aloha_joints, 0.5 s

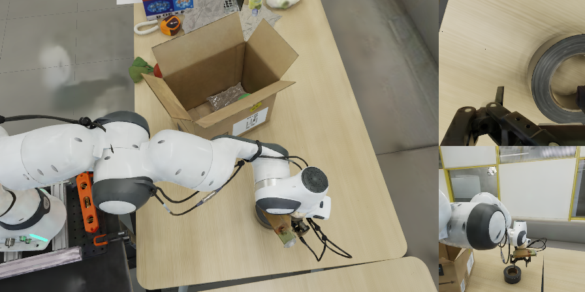R joints -9 69 -3 -64 2 131 -29, 726 -149 80, -4 -2 -100, -30 96 -1, 78. Camera 439 -392 1206, 11 44 -89, 97 -23 1
[-0.165, 1.197, -0.050, -1.118, 0.036, 2.286, -0.513, 0.93]

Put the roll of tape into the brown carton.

[-0.168, 1.232, -0.046, -1.053, 0.049, 2.257, -0.515, 0.92]
